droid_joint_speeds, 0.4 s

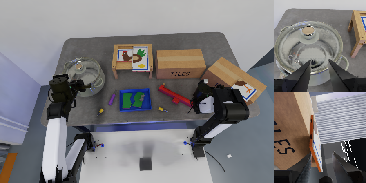R joints -3 93 15 75 74 -74, 255 -483 147, 23 -97 -3, -18 -7 98, 30. L joints 4 43 49 -36 0 0, 277 323 260, 84 7 -53, 8 -100 0, 26. Camera -117 22 862, 47 0 -88, -3 -100 -2

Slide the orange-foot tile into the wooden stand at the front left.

[-0.27, 0.40, -0.10, 0.53, -0.08, -0.47, 0.66, 0.00, 0.00, 0.00, 0.00, 0.00, 0.00, 0.71]
